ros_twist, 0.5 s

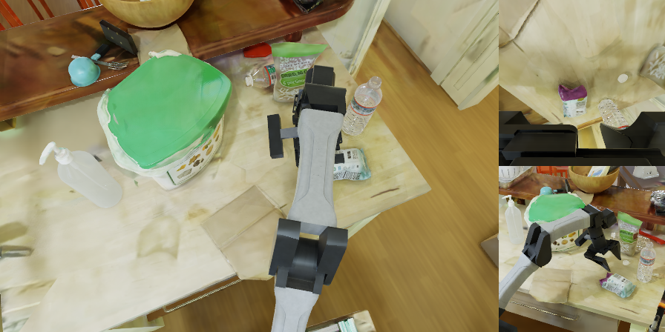R 456 -297 118, 11 -29 -95, 96 -20 18, 74. Camera 150 1 769, 42 -12 -90, -26 -97 0

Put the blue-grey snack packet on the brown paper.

twist: {linear: {x: 0.001, y: -0.001, z: 0.003}, angular: {x: 0.00, y: -0.01, z: 0.00}}
gripper: {position: 0.074}
